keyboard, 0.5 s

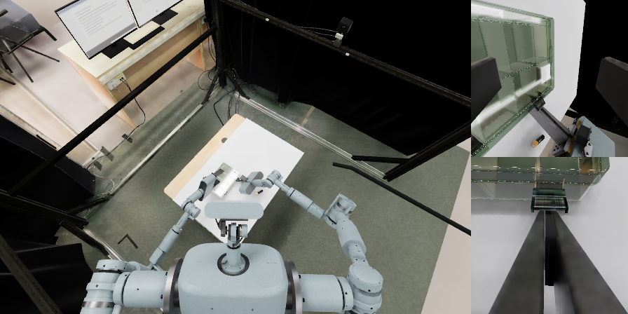R 25 1322 490, -45 83 34, 60 0 80, 0. L -108 1249 501, 51 49 71, 31 -87 38, 87. Camera 1350, -1 89 45, 100 1 0

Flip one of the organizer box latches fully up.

R> a11 r15 w11 i3 j5
